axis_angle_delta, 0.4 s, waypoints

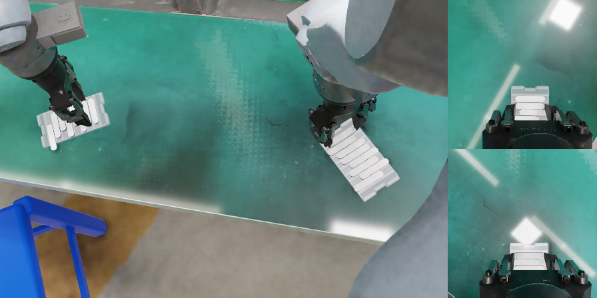R 499 -210 16, 0 0 -100, 58 -82 0, 48. L 543 214 17, 0 0 -100, -93 -36 0, 48. Camera 153 -201 861, 35 19 -92, 7 -98 -17

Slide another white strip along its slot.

right position: -0.4 -0.3 0.1; rotation: 0.40 -0.89 0.24 0.1; gripper: 7.4
left position: 0.0 0.0 0.2; rotation: -0.57 -0.45 -0.69 0.1; gripper: 6.0
